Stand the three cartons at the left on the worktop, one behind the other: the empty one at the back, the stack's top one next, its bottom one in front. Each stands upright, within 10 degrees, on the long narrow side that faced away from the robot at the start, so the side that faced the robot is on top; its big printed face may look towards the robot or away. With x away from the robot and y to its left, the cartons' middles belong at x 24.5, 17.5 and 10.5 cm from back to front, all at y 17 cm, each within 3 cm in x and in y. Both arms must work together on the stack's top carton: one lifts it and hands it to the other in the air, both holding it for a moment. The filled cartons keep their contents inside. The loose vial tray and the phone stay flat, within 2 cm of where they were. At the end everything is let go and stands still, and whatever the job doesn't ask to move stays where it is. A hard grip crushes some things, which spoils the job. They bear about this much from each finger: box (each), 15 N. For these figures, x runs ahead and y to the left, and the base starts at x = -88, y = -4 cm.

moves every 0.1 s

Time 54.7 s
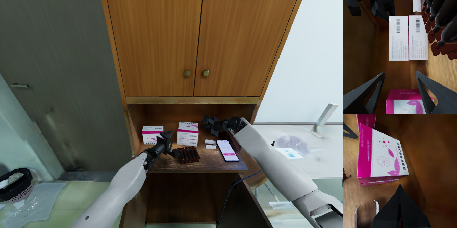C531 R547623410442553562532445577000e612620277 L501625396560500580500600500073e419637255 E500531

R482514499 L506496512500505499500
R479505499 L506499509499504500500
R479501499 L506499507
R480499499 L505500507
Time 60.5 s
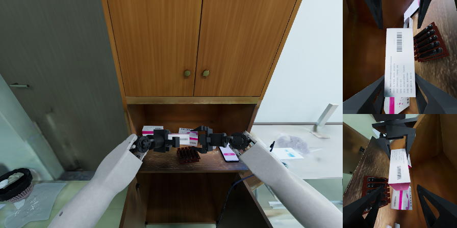C531 R523610371418536545504425566078e622626260 L499614375556549567500580440052e412632258 E500531

R485502491503495500500 L496498490493499501500
R483503496503496500495 L498499492494499501500
R485504503502499500495 L498497498
R485503505501499500493
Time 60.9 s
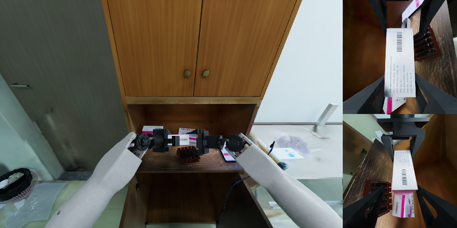C531 R518612369417535542501424565074e621627260 L498613373554554564501576435052e411631259 E500531

R488502505
R492501505
R493501504
R492502504
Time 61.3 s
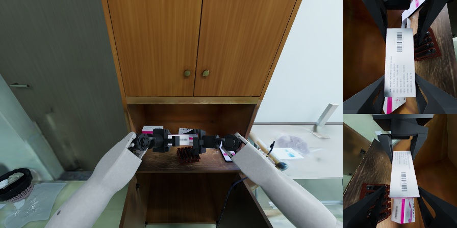C531 R515614371416536542500424565070e617628262 L498613373554554564501576435052e411631259 E500531

R492502504e490504503
R492502504
R494501502501500500495
R498499501501500500495
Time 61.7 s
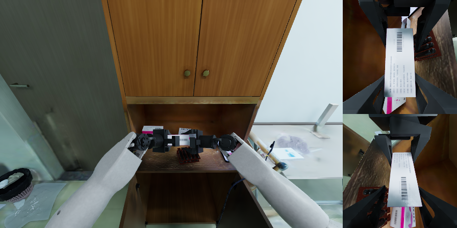C531 R512614372416535542500424565067e615629263 L498613373554554564501576435052e411631259 E500531

R500500501501500500492
R500500501500500500492
R500500501500500500492
R500500501500500500492
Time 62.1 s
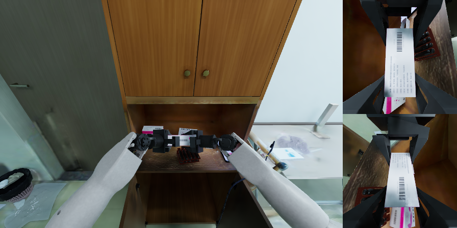C531 R512614372416535542501424565055e615629263 L498613372554555564500576435052e411631259 E500531

R500501500500500499492
R500501500500500499495
hold
hold
hold
R500500500500500500507
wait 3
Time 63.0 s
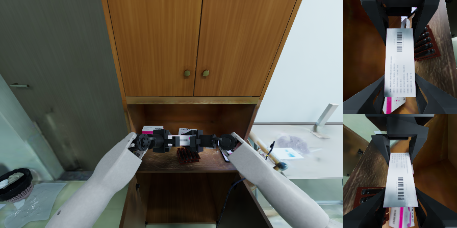C531 R512613372416535542501423564052e615629263 L498613373554555564500576435052e411631259 E500531

L499500500500500500522
L499500500500500500522
L500502499500500500513
L502505497
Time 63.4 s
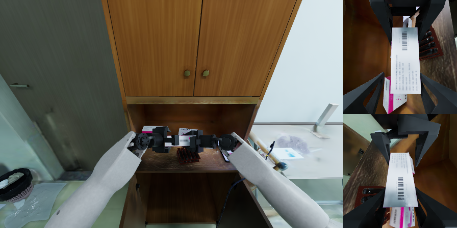C531 R512614372416536542500424565052e615629263 L498612373554553565501577436073e410631259 E500531

L502505498
L502503498
R499499500 L493495488
L485488477
R499499501499500500500 L484488478
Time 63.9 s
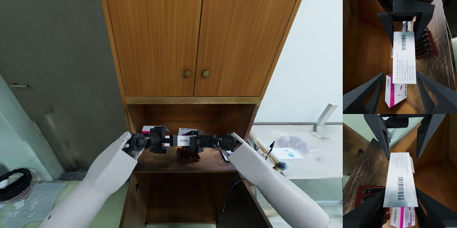C531 R512614372417536542500424565052e614629264 L495608368554552565501578437073e407630256 E500531

R494500502494500500500 L484493480499498499495
R489499503490500500500 L484494477499497497495
R481493506486500501500 L488498475499497495492
R477490507483499501500 L488503478499495494492
